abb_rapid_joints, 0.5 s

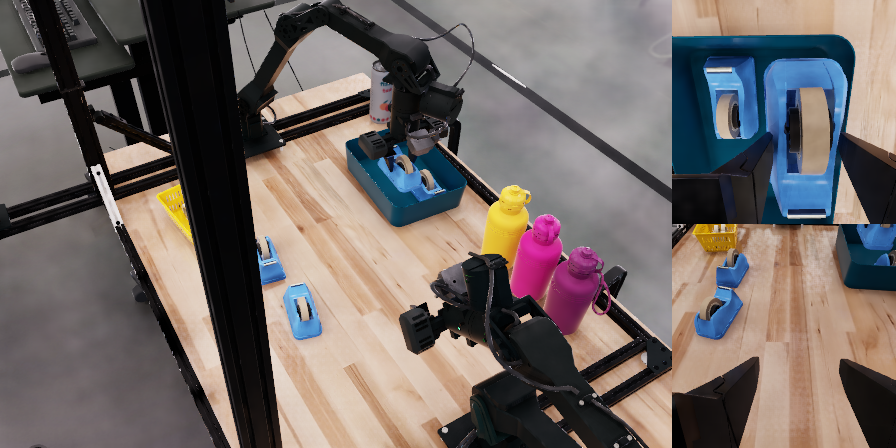R joints -1 14 20 -40 -1 -1, 5 -257 155, 1 83 -56, 100 0 1, 51. L joints 27 122 108 -76 -1 31, 184 93 125, 1 1 -100, -100 6 -1, 44. Camera -449 -754 981, 35 62 -70, 87 -49 0
T_ROB_R: MoveAbsJ [-0.6,13.9,19.8,-39.5,-0.6,-1.4], vmax, fine, tool0;
T_ROB_R: g_MoveTo 51.1;
T_ROB_L: MoveAbsJ [26.6,121.5,107.8,-75.8,-1.1,30.6], vmax, fine, tool0;
T_ROB_L: g_MoveTo 43.6;

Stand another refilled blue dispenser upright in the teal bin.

T_ROB_R: g_MoveTo 52.4;
T_ROB_L: MoveAbsJ [28.3,125.3,95.5,-59.3,-0.9,32.5], vmax, fine, tool0;
T_ROB_L: g_MoveTo 33.4;
